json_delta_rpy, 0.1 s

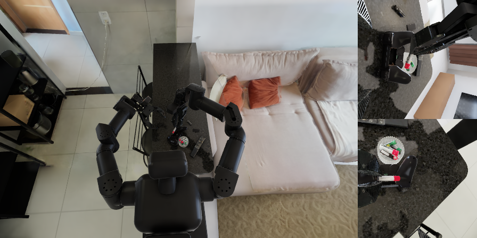R 435 -56 105, -39 18 -90, 61 79 -10, 9. L 463 32 81, -52 -71 -47, -83 54 10, 95. Camera -116 -37 1217, 48 -3 -88, -6 -100 0

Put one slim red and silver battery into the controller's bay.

{"right": {"position": {"x": -0.9, "y": 0.7, "z": -3.6}, "rotation": {"roll": 0.2, "pitch": 0.6, "yaw": 0.3}, "grip": 0.00}}
